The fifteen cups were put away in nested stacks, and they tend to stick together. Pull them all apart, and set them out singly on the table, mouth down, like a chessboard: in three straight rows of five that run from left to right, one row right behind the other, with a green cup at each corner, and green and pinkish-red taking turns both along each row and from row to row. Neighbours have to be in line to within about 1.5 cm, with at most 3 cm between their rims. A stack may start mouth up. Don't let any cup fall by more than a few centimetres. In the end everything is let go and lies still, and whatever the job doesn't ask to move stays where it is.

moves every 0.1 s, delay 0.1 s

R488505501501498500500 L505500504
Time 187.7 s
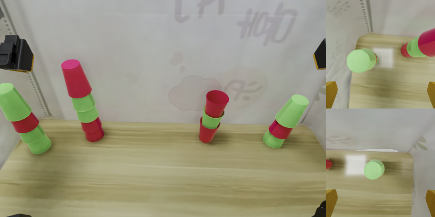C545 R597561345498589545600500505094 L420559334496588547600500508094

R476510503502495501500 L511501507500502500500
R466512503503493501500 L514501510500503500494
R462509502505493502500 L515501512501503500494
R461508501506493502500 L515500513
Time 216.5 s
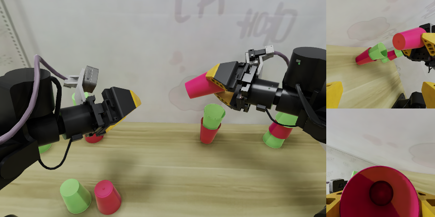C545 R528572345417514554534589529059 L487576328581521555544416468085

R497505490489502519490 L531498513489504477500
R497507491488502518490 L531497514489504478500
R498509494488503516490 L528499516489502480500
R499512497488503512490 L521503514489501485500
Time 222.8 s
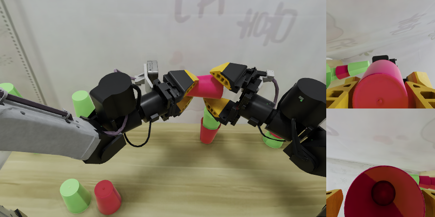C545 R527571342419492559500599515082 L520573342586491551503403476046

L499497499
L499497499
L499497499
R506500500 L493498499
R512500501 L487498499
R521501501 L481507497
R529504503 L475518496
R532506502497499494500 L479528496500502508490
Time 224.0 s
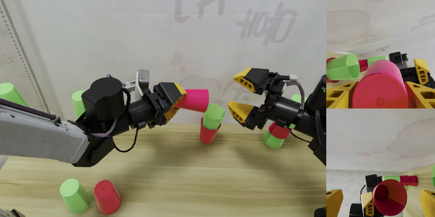C545 R546578344422515561518598498082 L513587340587512547525405479046

R522482501508493479500 L496501496513510520490
R521482502509493478500 L497495498515510519490
R521483503510494477500 L498494499515511519490
R521484506510494476500 L497495501515510519490
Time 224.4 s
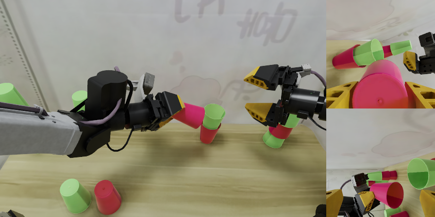C545 R553578343424533557536593494082 L512591339586531540543414473046

R523488509509494476500 L497496502515510519490
R524490511508495475500 L497496503515510519490
R525491511508495475500 L497495504515510519490
R527493512507496474500 L497497505515509520490
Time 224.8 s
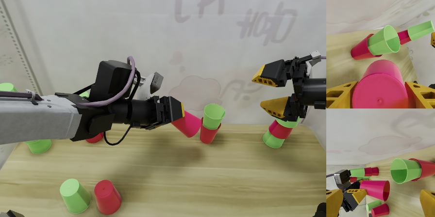C545 R560577343432553551558581494082 L511594338580551533560430461046

R529495513506497473500 L498500505515509521490
R530496514505498473500 L499504505514509522490
R531497514504498473500 L500508505512509522490
R532498513503499473500 L499512506511508523490
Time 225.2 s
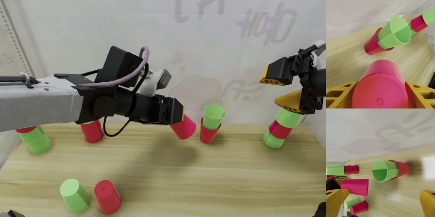C545 R566578344443566548574567495082 L510595337571564531569448450046

R533499512502499473500 L498513506511508523490
R534500512501499472500 L498513506510508523490
R535500512500500472500 L498513506510507524490
R536501512499500472500 L497514507510507524490
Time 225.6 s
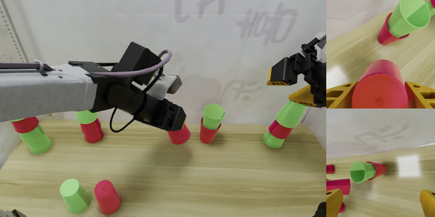C545 R575579346463581546590544495082 L510600337553579530575472439046

R537501511498500473500 L497515507510507524490
R538503510498500473500 L495518507509507524490
R538504509498499473500 L495520506509506524490
R532504507498499477500 L495524505507504517490
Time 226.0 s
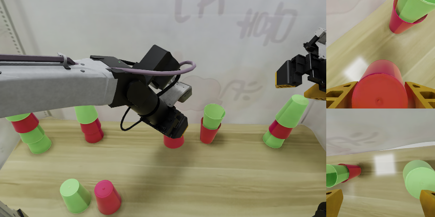C545 R584581348483589543598522495082 L509606337536588532573494432046

R525503507498499482500 L495524505505502510490
R519502506499500486500 L494524504502500505490
R515501505499500489500 L492529499499500505490
R513500505499500491500 L491531496497499505490
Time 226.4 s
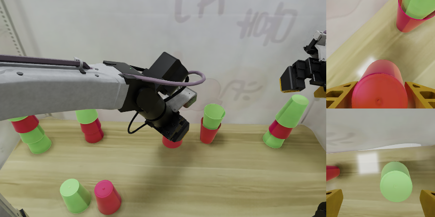C545 R589582348493591541599510495082 L510609339534587536572500431046

R510501505499499492500 L492528495497499504490
R508501505499499493500 L492525495497499504490
R508500504499499494500 L492523495497499504490
R507501504499500494500 L493524495497499504490
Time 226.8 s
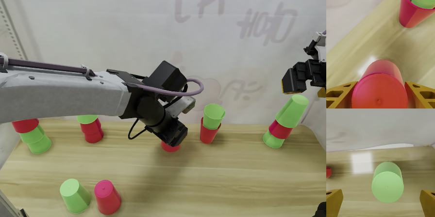C545 R591583348497591541600505495082 L509613339533587536572501431046

R507502505499500495500 L493524495497499503490
R506501505499500495500 L493521495497499503490
R505501504499499496500 L493518495496499504490
R504501504499499497500 L494516495497499503490
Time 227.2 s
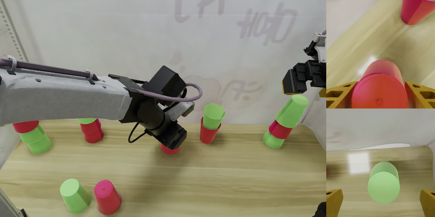C545 R592583349500592540600502495082 L509615339533587536572501431046

R504500504 L494515496497499503490
R504500504 L494514496497499503490
R503499504 L494514495497499503490
R503497503 L494512496497499503490
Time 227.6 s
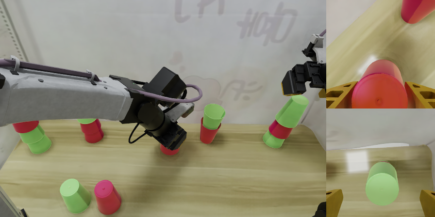C545 R592584349501592539600501496082 L508617338532588535572502431046

R502496502 L496507497
R501497501 L498503499
L498502499
L498502499
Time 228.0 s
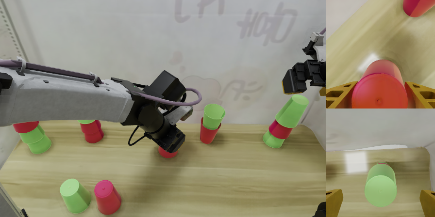C545 R592583350502592540600500496082 L508618338531589535572502431046

hold
hold
hold
hold
R499514499 L500500500500500500514
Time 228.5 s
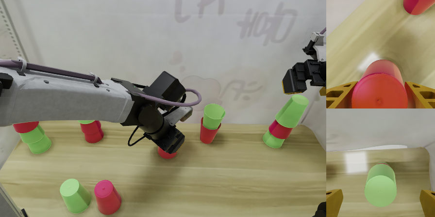C545 R592583350502592540600500496082 L507619337530589534572502431046

R498528497 L500500500500500499514
R498540494 L503493504501500498509
R499542490 L507487507502500497500
R499525492 L508477507503500497500
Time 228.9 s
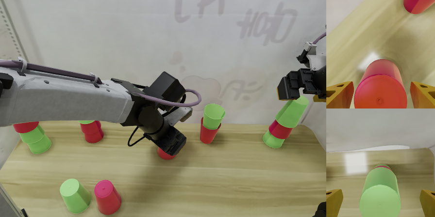C545 R592593351502592540600500496082 L507619337530589534572502431059

R499513492 L510467508504500496500
R499504494 L511454510505500495500
R499503494 L510445510505500494500
R499504494 L504438511506498494500
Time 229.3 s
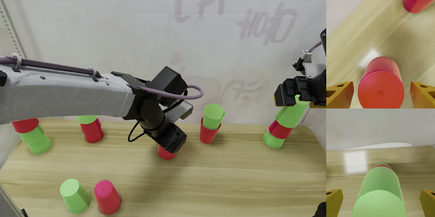C545 R592595350502592539600500496082 L507614337527591531572502431059

R499504494 L497433513507495493500
R499503496 L495436513507494493500
R499502498500500500479 L483444516507491493500
R499502499500500500479 L472452517507489494500
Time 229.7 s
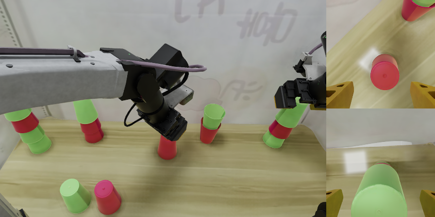C545 R592596349502592539600500496071 L504602338527591533575502434059

R499501499500500500490 L465456517506488494500
L475461515507492494500
R500500500500501500476 L475463513507492495505
R500500500500501500476 L470464512506491496505
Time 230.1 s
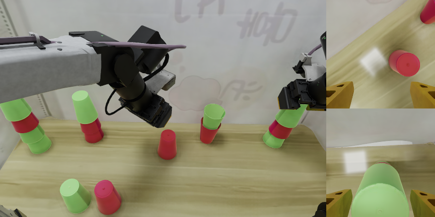C545 R592596349502592539600500496048 L494596340524590536582502443061

R500500500500501500489 L463462514506489496500
R500500500500500500490 L473464513507492495500
R500500500500500500491 L474463513507492495507
R500500500500500500491 L470463512506491496507
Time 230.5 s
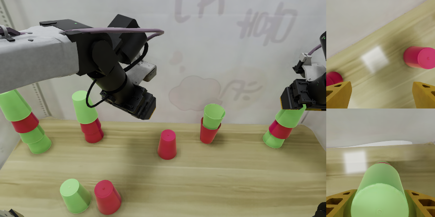C545 R592596349502592539600500496047 L481591343518591538588502453068

L463461514507489496500
L474463512508492495500
R500493502502500500490 L473463511508493496507
R500485505503500500490 L469464511507492496507
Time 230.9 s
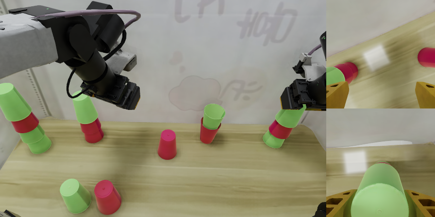C545 R592596349502592539600500496047 L472587345514591540593502463073

R500478507504500500490 L462462512507491497500
R500477508505500500490 L474465510508494497500
R500474507504500500490 L474468509508496497500
R500472504 L469472509507495497500
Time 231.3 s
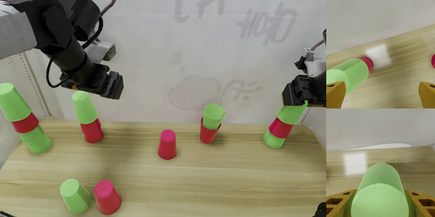C545 R592593349502591541600500496047 L461583348509590541597502474076

R500469505503500500490 L463472510507494497500
R500475506503500500490 L474473508507496497500
R500484504 L485482505507498498500
R500489502500500500490 L493491504507500498500
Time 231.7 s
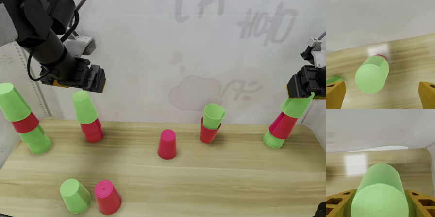C545 R592586349502591542600500495047 L450582350505591542599502483076

R500490502 L494497503507499498500
R500491503499500500490 L494502500504499498500
R500492503 L494502499504499498500
R500493504 L495499500504499498500
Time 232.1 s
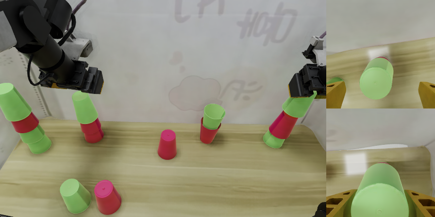C545 R592585348502591541600500495047 L448585351505590544599502485076

R500494504 L496497499504499498500
R500494504 L496496500505499498500
R500493504499500500490 L496496500505499498500
R500493504 L495496500504498498500
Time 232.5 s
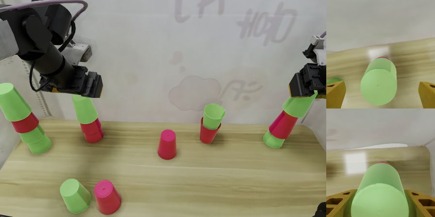C545 R592584348502591540600500495047 L447588351504590544599502486076

R500494505 L496493500504499498500
R500495504 L498491501504499498500
R500495504 L499490501505499498500
R500495504 L499489501505500498500
